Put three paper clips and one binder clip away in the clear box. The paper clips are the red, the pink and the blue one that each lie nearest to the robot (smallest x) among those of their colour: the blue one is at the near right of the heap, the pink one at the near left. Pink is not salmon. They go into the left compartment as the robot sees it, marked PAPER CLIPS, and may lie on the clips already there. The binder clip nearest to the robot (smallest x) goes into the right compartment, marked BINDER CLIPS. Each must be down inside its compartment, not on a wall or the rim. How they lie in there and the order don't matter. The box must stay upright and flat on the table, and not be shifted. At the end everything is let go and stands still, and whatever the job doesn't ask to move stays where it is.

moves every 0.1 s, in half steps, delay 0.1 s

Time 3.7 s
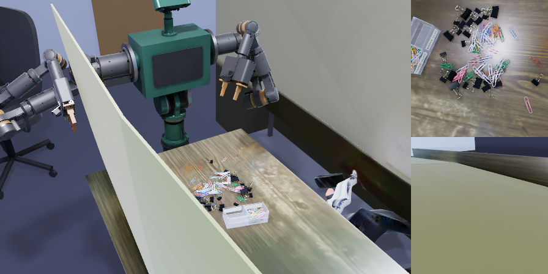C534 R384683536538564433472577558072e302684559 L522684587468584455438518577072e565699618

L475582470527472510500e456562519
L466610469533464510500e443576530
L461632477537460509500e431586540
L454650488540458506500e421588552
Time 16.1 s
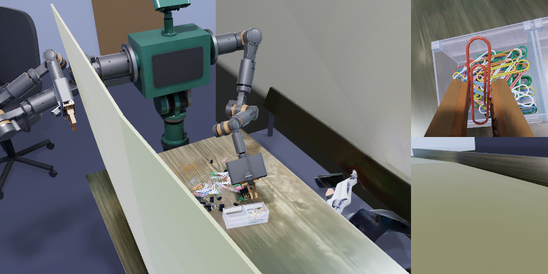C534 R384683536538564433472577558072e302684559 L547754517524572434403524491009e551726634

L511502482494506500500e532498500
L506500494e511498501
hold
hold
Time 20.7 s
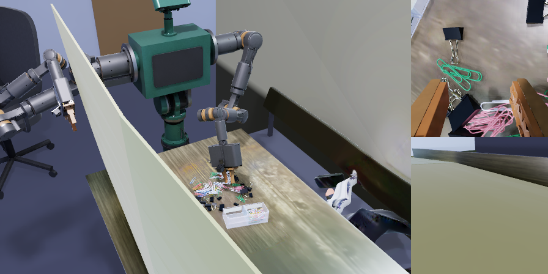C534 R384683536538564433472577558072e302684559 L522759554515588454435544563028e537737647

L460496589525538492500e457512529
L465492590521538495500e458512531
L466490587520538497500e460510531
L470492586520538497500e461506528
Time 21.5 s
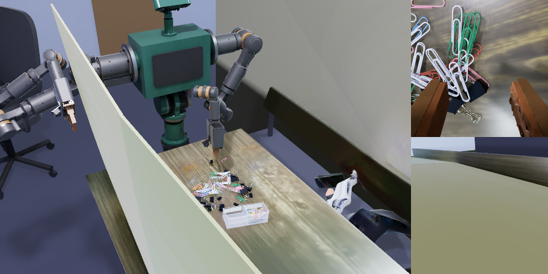C534 R384683536538564433472577558072e302684559 L510755591500598478486522597028e521740659

L486492560512526504500e474500517
L489492548509522503500e480500515
L490492539508518504500e483498512
L494494527503512503500e488500508
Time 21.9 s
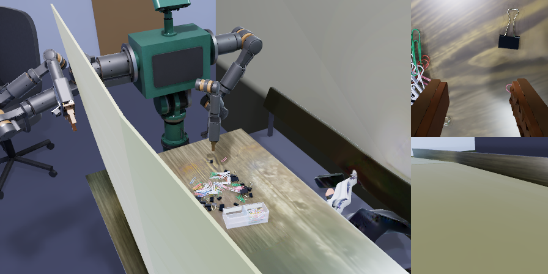C534 R384683536538564433472577558072e302684559 L508753602495599486503514599028e516740662

L496498514503506501500e494500506
L497500505e496500501
hold
hold
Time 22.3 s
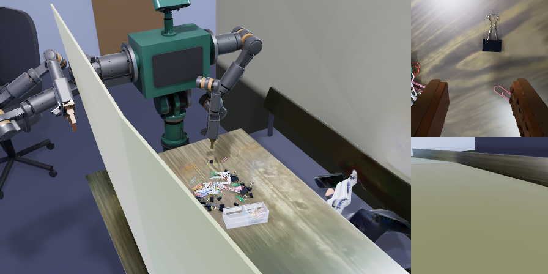C534 R384683536538564433472577558072e302684559 L507753603494599487505513599028e514741664

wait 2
L499526496504500499500e497504509
L496586495513500494500e489510531
L494632506522502490500e484512546
L495614516520502491500e486510539
L498546511509500497500e495504516
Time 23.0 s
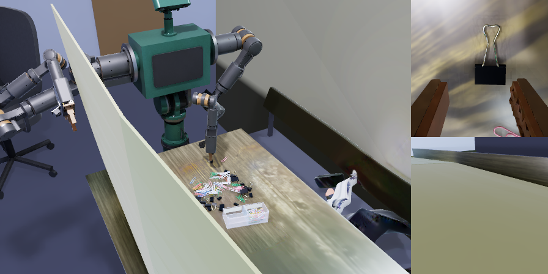C534 R384683536538564433472577558072e302684559 L506774604499600499507501600028e513742669

L499510504
hold
hold
hold
L500500500500500500486
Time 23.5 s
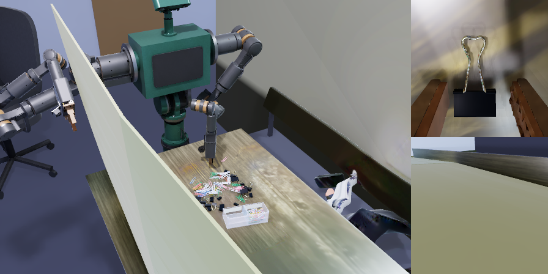C534 R384683536538564433472577558072e302684559 L506775604499600500507500600028e512742671

L500500500500500500486
L500500500500500500494
hold
hold
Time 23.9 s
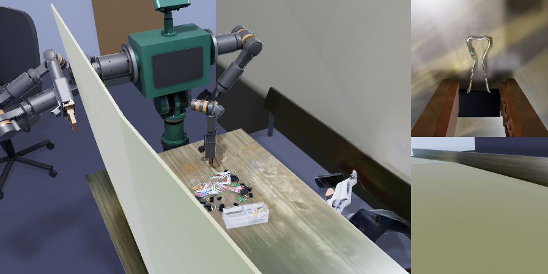C534 R384683536538564433472577558072e302684559 L506775604499600500507500600018e511741669

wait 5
L499464498e492490484
L499400498e480470452
L499390498e480464446
L499446496e491482473
L498490494
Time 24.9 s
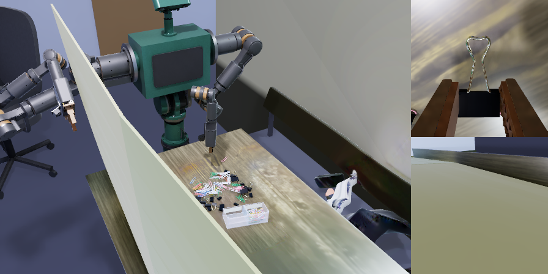C534 R384683536538564433472577558072e302684559 L506758604499600500507500600018e509737663

hold
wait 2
L501500497e502500499
L502502487497494499500e504500494
L505504471495486497500e509498489
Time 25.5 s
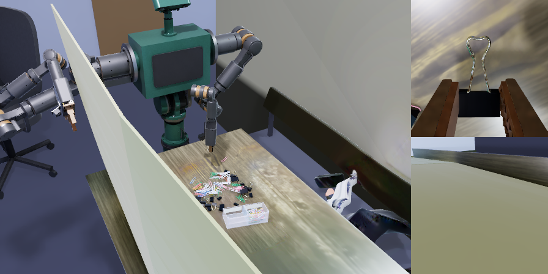C534 R384683536538564433472577558072e302684559 L506758603499600499505501600018e510737661

L509506457494482496500e512496479
L513506445492478496500e516492473
L516506435491472497500e519490468
L519508424489466498500e522488465
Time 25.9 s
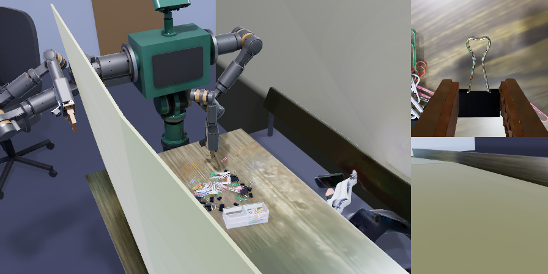C534 R384683536538564433472577558072e302684559 L508760591502600493487507599018e513735656

L522508415487462498500e526486459
L522506410487460500500e528482457
L526504407486458503500e527478455
L529502404485454505500e529476454
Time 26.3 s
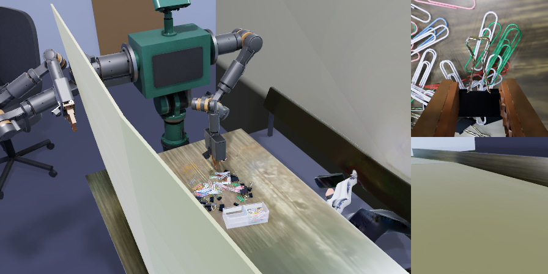C534 R384683536538564433472577558072e302684559 L513762572505599485457516589018e518732648

L529502399484452508500e531472454
L528498402484452510500e529470454
L529496404485452511500e528466452
L529492404484452514500e527464455
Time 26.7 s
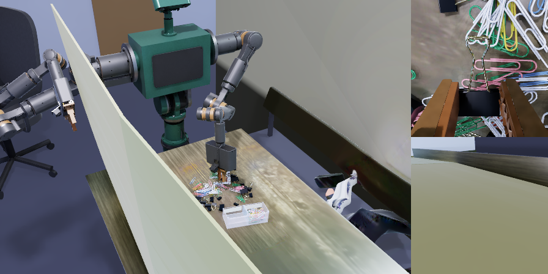C534 R384683536538564433472577558072e302684559 L518763551505597475426520565018e524725638

L528488408485450518500e528462457
L526488413486452520500e526460459
L525484418486454520500e524460464
L524482427488456521500e520460466
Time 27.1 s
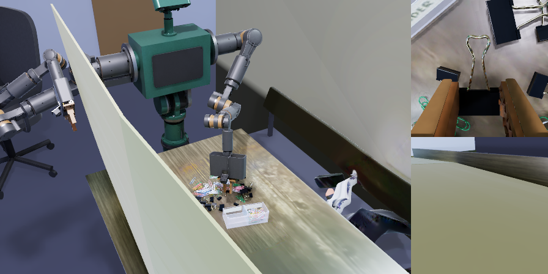C534 R384683536538564433472577558072e302684559 L523761531501594466406512530018e530717630

L521478430489458523500e519460468
L515478438489462523500e516464473
L513478445490466520500e516466478
L512480454492470520500e513470481
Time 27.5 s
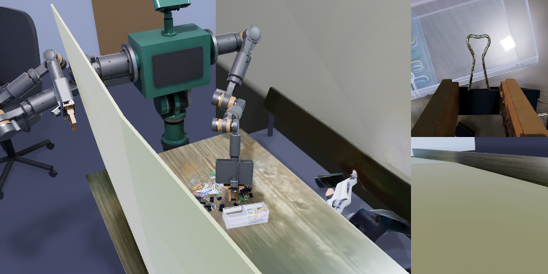C534 R384683536538564433472577558072e302684559 L526757518497591458400497500018e533710624

L510480461493474517500e509474484
L506484468494480515500e508478487
L504488480497486509500e506484492
L502492489497492505500e503492495
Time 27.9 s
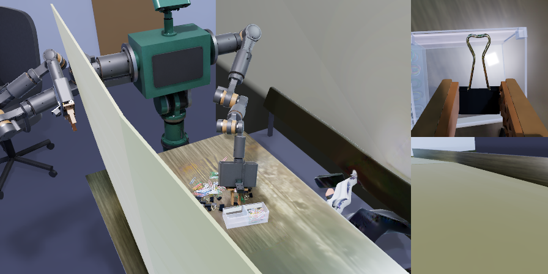C534 R384683536538564433472577558072e302684559 L528754511494588454402485485018e535705621

L501496496e502498499
hold
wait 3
L500532500e503506503
L498592501e508520510
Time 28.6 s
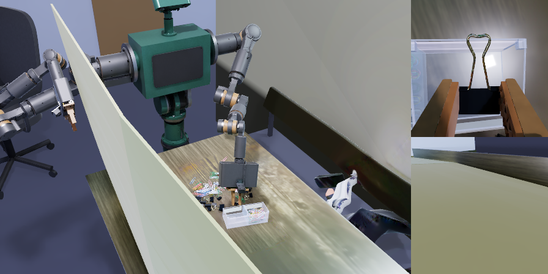C534 R384683536538564433472577558072e302684559 L528755510493587452403484484018e536705621

L496604508e508522510
L499556511e504512505
L501512504
hold
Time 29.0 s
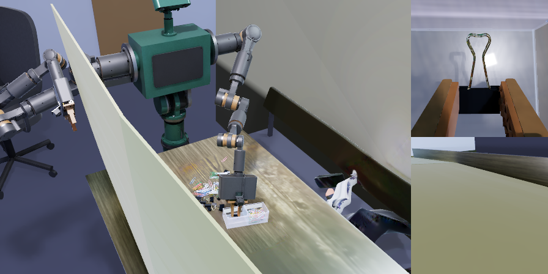C534 R384683536538564433472577558072e302684559 L528770512494588453403484483018e537709623

hold
hold
hold
L500500500500500500507
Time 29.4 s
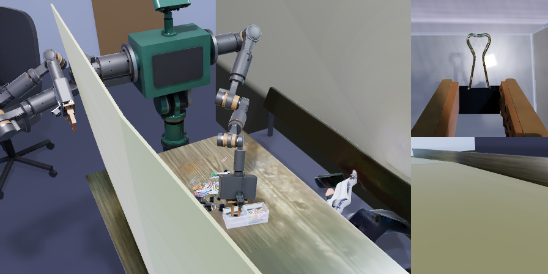C534 R384683536538564433472577558072e302684559 L528770511494588453403484483018e537709623

L500500500500500500507
hold
hold
hold
